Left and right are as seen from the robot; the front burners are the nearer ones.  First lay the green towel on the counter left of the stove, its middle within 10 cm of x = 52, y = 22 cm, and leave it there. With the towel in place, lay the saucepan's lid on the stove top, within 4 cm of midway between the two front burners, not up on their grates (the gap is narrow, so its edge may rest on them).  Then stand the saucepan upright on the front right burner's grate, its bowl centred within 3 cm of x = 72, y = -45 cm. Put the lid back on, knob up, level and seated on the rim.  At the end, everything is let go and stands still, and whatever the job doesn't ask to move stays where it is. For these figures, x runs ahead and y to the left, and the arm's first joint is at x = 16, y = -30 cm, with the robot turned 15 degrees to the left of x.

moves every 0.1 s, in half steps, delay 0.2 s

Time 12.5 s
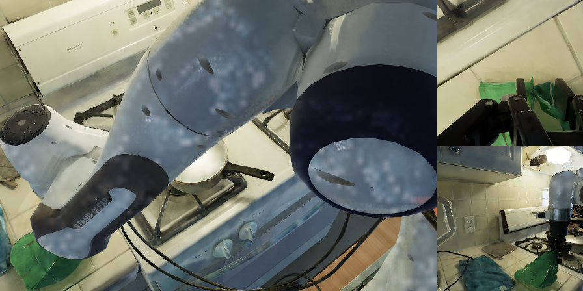C554 R438683330500600500508500400032e532549305

R487510502500502500540
R487508502500502500540
R489506500500502500540
R490506502500502500539
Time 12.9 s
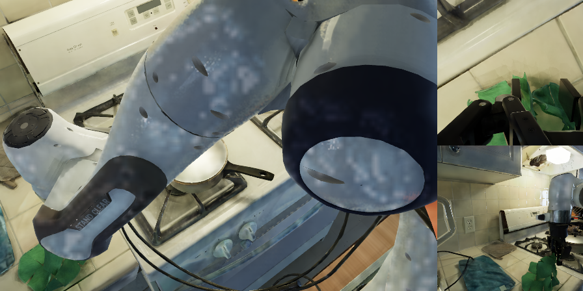C554 R438685330500600500508500400049e531550306

R490506502500502500530
R493506501501502499521
R496504501501500499512
hold
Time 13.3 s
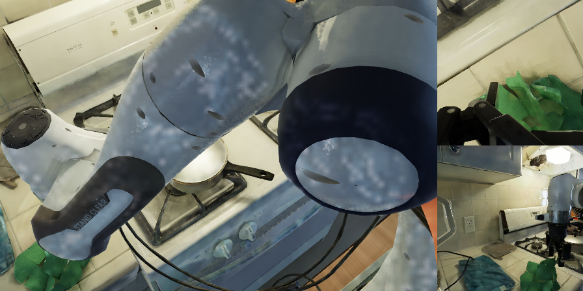C554 R437685331500600500507500400085e530550306

hold
hold
R503498500
R504498499
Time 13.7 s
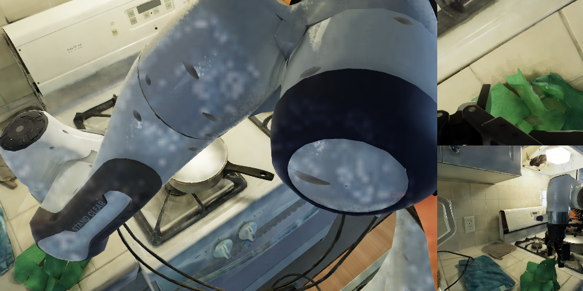C554 R436686331500600500507500400088e529551306

R504498499
R504498499
R504498499
R504498499
R504498499
R504498499
R504498499
R504498499
R503498500
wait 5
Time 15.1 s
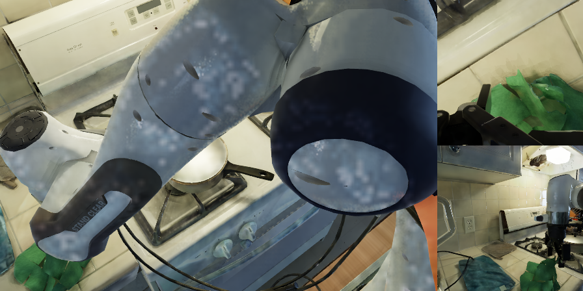C554 R436686331500600500507500400088e530550306

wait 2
R525484503500506500500
R550472504499510501500
R578440503499516501500
R598414503497520500500
R609392509497524500486
R612382514497524503486
